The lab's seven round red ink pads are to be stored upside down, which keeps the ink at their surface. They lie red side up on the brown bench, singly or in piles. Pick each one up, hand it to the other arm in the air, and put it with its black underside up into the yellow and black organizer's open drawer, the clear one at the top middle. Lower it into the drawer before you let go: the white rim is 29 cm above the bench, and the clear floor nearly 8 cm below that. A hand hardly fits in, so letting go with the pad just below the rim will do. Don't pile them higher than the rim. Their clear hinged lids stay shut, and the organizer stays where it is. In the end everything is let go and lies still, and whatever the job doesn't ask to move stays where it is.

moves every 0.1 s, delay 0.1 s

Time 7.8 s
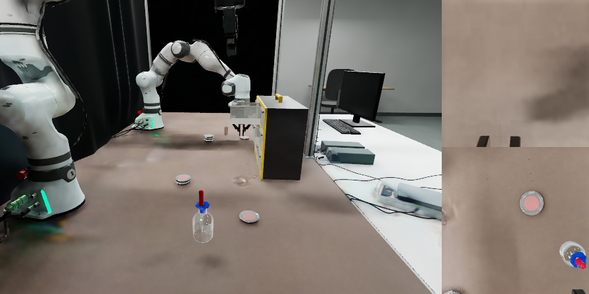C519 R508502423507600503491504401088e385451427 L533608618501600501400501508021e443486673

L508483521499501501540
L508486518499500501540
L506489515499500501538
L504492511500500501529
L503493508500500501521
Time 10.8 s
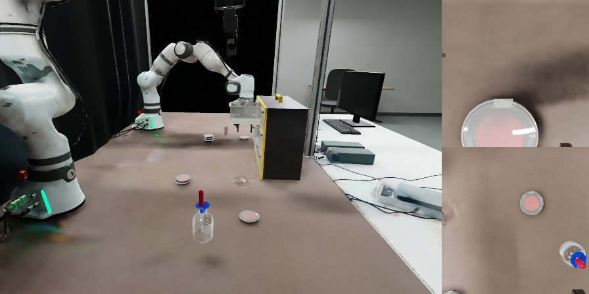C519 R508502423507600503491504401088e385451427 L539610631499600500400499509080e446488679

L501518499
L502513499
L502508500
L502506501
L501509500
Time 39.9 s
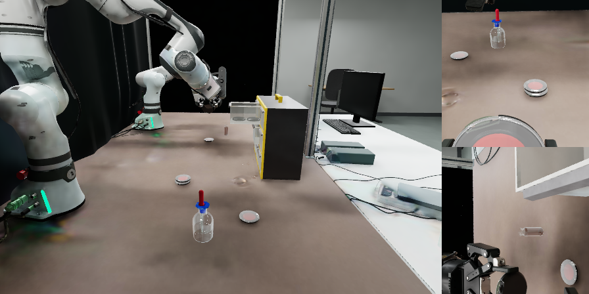C519 R491540537525539588498592460080e385452439 L483560577494531405400501507062e443513738

R475505505517500498500 L502476477481500501490
R480504507515501499500 L502479480484500501490
R486504507511501499500 L502483484488500501490
R491505508508500499500 L502486488492500500490
R494503509506500500500 L501488490494500500490
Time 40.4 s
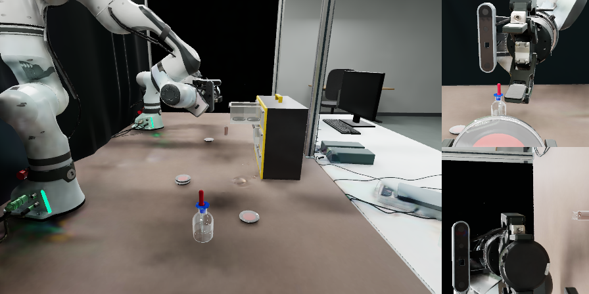C519 R481541541526514596500599486080e386452439 L483549567493503400400501507062e447540736

R495504509505500500500 L501490491495500501490
R496503507504500500500 L501492493496500501490
R498503505 L502494494497500500490
R500503505 L501494495
R500502506501500500500 L501494494498500500490e504496495
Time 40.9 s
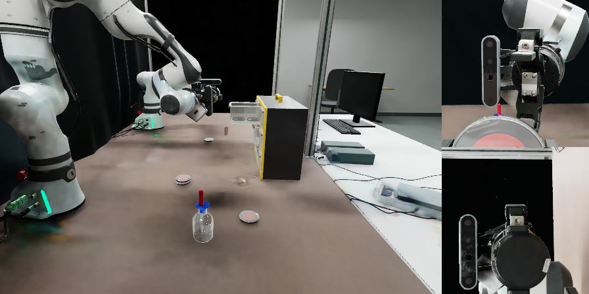C519 R479542545526506596501600494080e390453440 L483545563493497400400501507062e447546733

R499502504 L501496496
R499504503 L501496496
R500502503 L501496497
R500502503 L501497497
R499504501 L501499497
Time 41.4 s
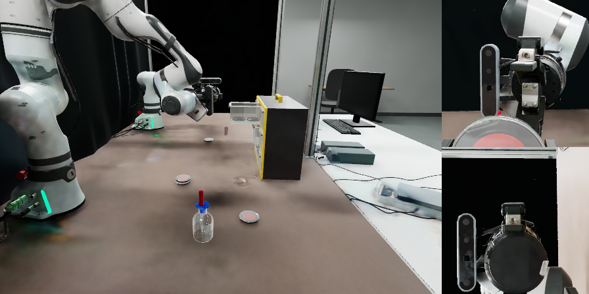C519 R479542547526504597501600495080e391454441 L483543562493495400400502507062e448545731

R499503499
R499502499
R499502499
R499502499
R498502499
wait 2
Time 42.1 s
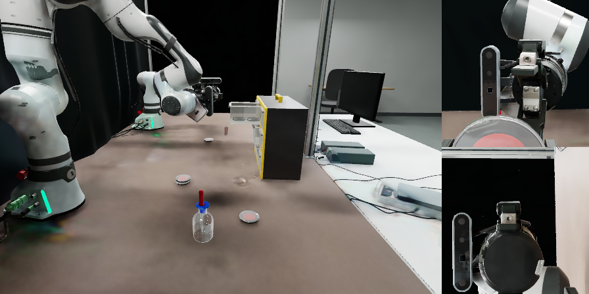C519 R479543548526505597501600495080e392454441 L483543561493495400400501507062e449545730

hold
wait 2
R505502507 L498500492
R509504514 L495499483
R511505519 L495499478
R508504518 L496499480
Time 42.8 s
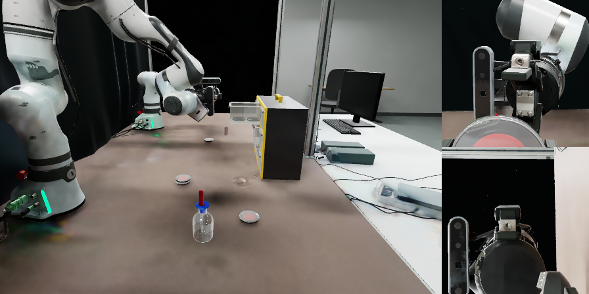C519 R481543551526505597501600494080e394455442 L482543557493495400400501507062e450545728

R505501512500501500492 L499499489
R503501508500501500492 L499499494
R502501504500500500460 L500499498
R502501502500500500460
R501500500500500500460
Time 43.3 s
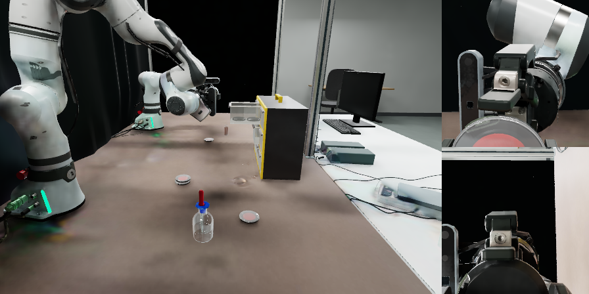C519 R483544556526505596500600495065e398457444 L481543552493496400400501507062e453545722

R501501500500500500460
R501501500500500500460 L500500501499500500519
R501501500500500500460 L500500501499500500519
L500500501500500500519e500495501
L499500500500500500512e501492501
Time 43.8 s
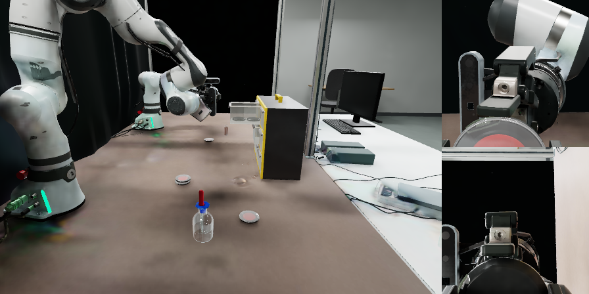C519 R483544556526505596500600494061e397457443 L481543552493494400400501507072e452545723

R501498492 L499502510501500500500
R501497483499499500490 L501505520
R503494479492499500490 L502512531508500499500
R505491481486500501490 L499515533515501499500
R507488489483500502490 L498516529520501499500
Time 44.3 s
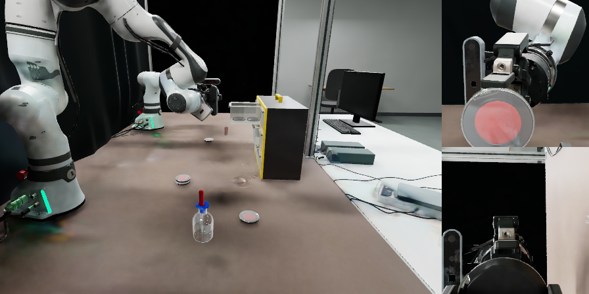C519 R485543549527512596501599487061e395455442 L482546561493501400400501507080e449538729

R508489493483499502490 L498516526519500499500
R512492494483499502490 L500521525518500499500
R514491496483500502490 L499523527519500499500
R512489498483500502490 L500522526520500499500
R512490499482500501490 L499521525519500499500
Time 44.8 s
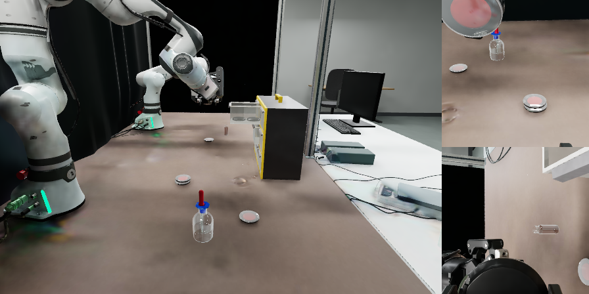C519 R491538545526541587498591458061e387453441 L482556575494536407400502507080e441501733

R514492497482500501490 L499522524518500499500
R515493497483500502490 L500523525518500499500
R516496496483500502490 L500523525519500499500
R518498494482501502490 L500521524519500499500
R518498493482501502490 L500521524519500499500
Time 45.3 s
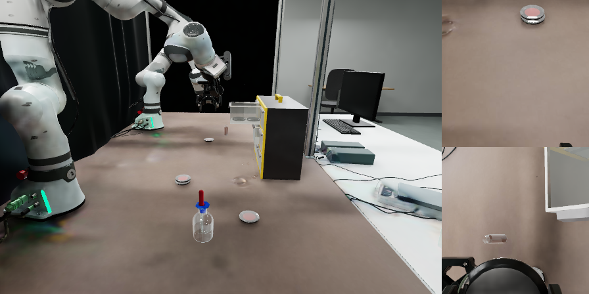C519 R498534543524567570497573432061e388453442 L482568588495566425400501508080e428475722

R517498493482500502490 L501522524519500499500
R518499492483500502490 L501522523518500499500e481477466
R518500491483501502490 L501521523518500499500e483481465
R517501492483501501490 L501521524518500499500
R517501492482501501490 L502520523519500499500
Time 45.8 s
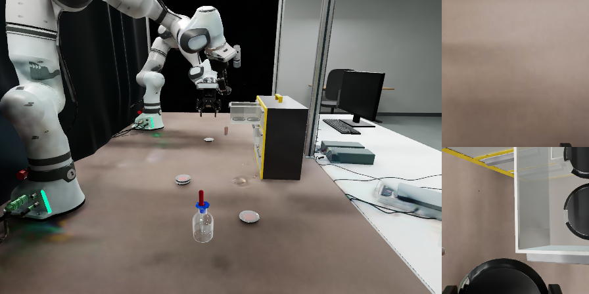C519 R507533539522586546495548413061e396456444 L482580602497588453400501508080e417461705

R517502491482500501490 L501520520518500499500
R517501491482500501490 L501521521518500499500
R516501491484501501490 L502521522516500499500
R514501493486501501490 L502517519514501499500
R511501494489501501490 L501511512511501499500
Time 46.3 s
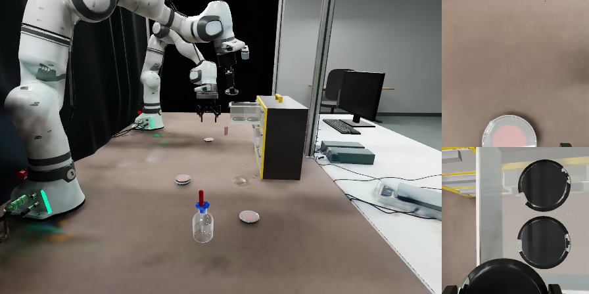C519 R515535534520596519495520402061e405462450 L482591615499599484400500508080e413457691

R510501494491501501490 L501509509508500500500
R508500494491500500490 L500508506505500500500
R507500495492500500490 L500507506504501501500
R505500498494501500490 L499505503503501501500
R505500497496501500490 L499504501
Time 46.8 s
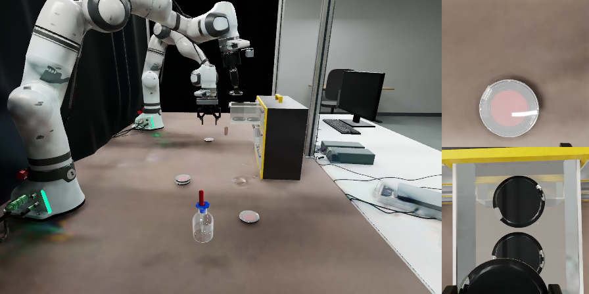C519 R519536532519598504495505400061e412468456 L483595621500600498400501508080e416459689

R506500496497501500490 L499504501
R505500496497500500490 L499505503500500501500
R505500497 L499504501
R504500498 L499503500
R503500498 L499502498
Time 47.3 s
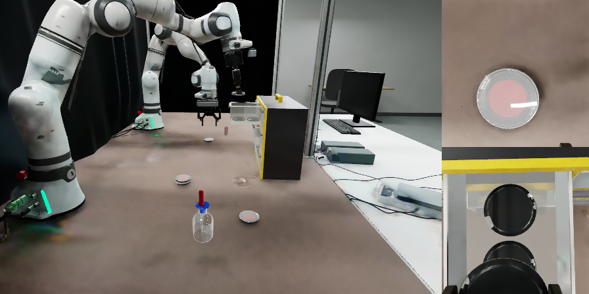C519 R522536531519598500494501400061e414471457 L483598623500600501400500507080e417459689

L499501498
L498500496
L499499496
L499499496
L499499496
L499500498
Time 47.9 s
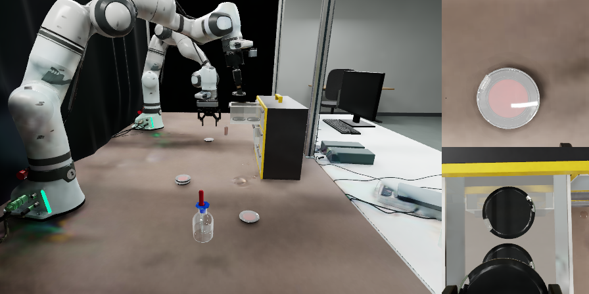C519 R522536530519598499494500400061e414471458 L483598623500600501400500508080e417459689

L499500499
hold
hold
R502510500 L499509496
R504520500 L499518493
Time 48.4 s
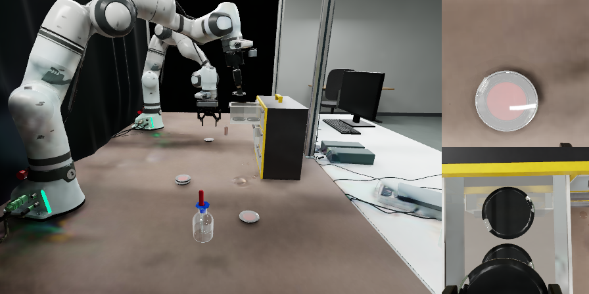C519 R522536530519598499494500400061e414471458 L483598623500600500400500508080e418460688

R506529500 L500528491
R505528500 L502529492
R503515500 L502518496
R501510500 L501514497
R500509500 L502513500
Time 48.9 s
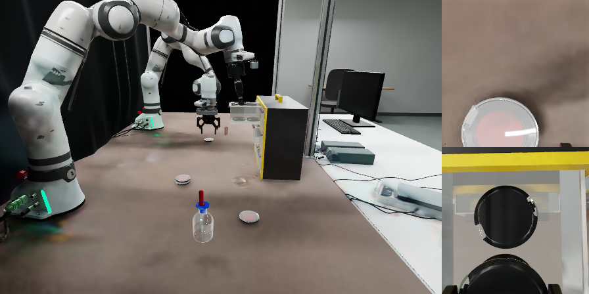C519 R524548530519598499494500400061e416473458 L482610619499600499400499508080e427466687

R499512500 L501517499
R500508500 L501512498
R500503500 L502507499
R500502500 L502506500
R499503500 L501509500
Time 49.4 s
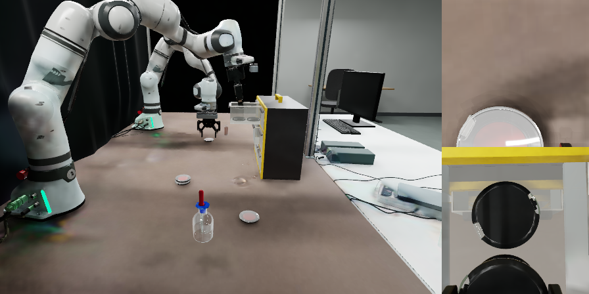C519 R524551530519598499494500400061e416473458 L482615619499600500400499508080e430469686

R499504500 L501509500
R499503499 L501506500
R500501499500501500514 L501505499501500499492
R500500499500501500508 L501506499500500499492
R500500500500500500508 L501505499500500499494
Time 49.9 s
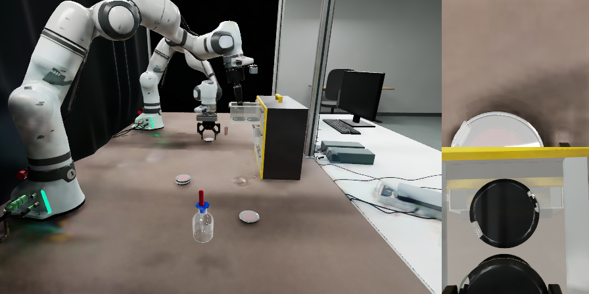C519 R524553530519598499494500400065e416473458 L482619619500600500400500508075e432471685

L501503501500500500460
L501501501500500500460
L501500500500500500460
L499501500500500500460
L498501500501500500460
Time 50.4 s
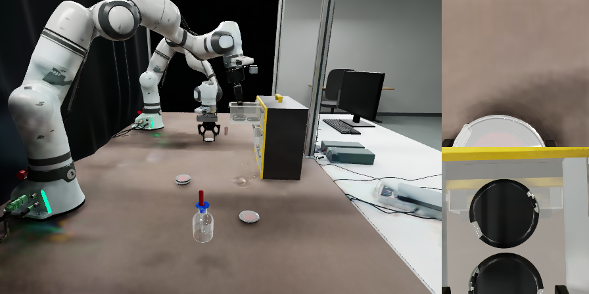C519 R524553530519598499494500400069e416473458 L483620619500600500400500508062e433471685

L498501500501500500460
L498501500500500500460
hold
hold
hold
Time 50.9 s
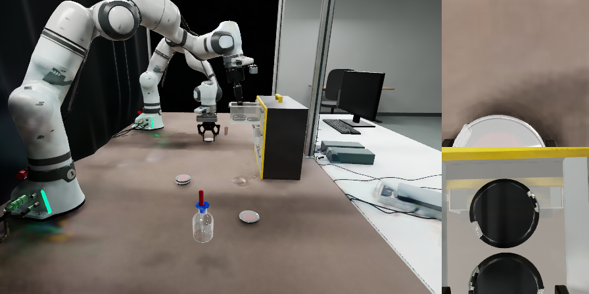C519 R524553530519598499494500400069e416473458 L482619619500600500400500508062e433471685

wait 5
R499489500 L500490500
R499478500 L500479499
R495471500503500500500 L501466494494500501490
R492473502506500500500 L501463489488500501490
R487484504512500500500 L499467486482500501490
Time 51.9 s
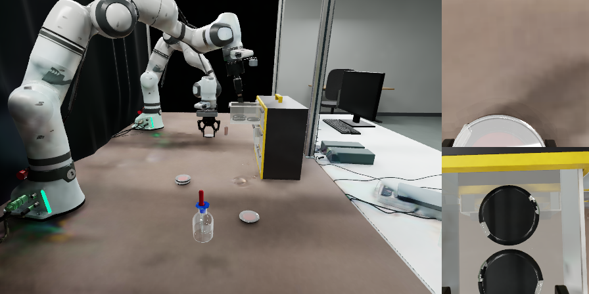C519 R523544531520598502494503400069e414470457 L483611616500600494400500508062e429467688

R484491505517500500500 L499470485481501501490
R481498505519500499511 L499469480481501501490
R480499505518500499511 L500469478481500502490
R479501508518499499508 L500471476480500502490
R481501507518499499500 L499472478480501501490
